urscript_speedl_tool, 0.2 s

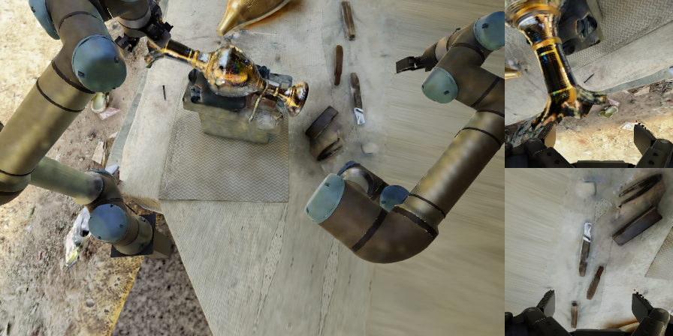R 492 702 653, -3 87 49, -100 1 -8, 88. L -311 565 642, -26 85 46, -60 23 -77, 87. Camera 1142, -1 91 41, 100 2 0

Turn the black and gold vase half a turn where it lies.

speedl(in_tool([0.000, 0.000, 0.000, 0.00, 0.00, 0.00]), a=5) # right
rq_move(0) # right
speedl(in_tool([0.035, -0.048, 0.015, -0.03, -0.03, -0.15]), a=5) # left
rq_move(2) # left
